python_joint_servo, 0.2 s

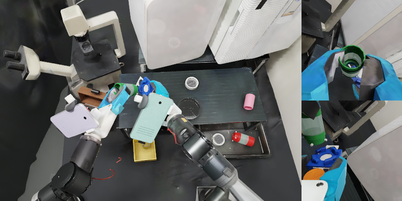R joints 41 68 -63 -20 31 112, 367 -53 269, 80 38 -46, 59 -45 67, 63. L joints -56 70 -73 56 50 35, 360 47 313, 92 -28 -26, -4 -73 68, 33. Camera 57 -44 910, 40 -2 -92, -5 -100 0
right.servo_j([0.720, 1.180, -1.105, -0.346, 0.533, 1.950])
right.gripper.move(0.063)
left.servo_j([-0.971, 1.227, -1.281, 0.970, 0.864, 0.609])
left.gripper.move(0.033)

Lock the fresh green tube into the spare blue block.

right.servo_j([0.729, 1.201, -1.089, -0.374, 0.492, 1.976])
right.gripper.move(0.022)
left.servo_j([-0.993, 1.242, -1.276, 1.027, 0.852, 0.526])
left.gripper.move(0.000)
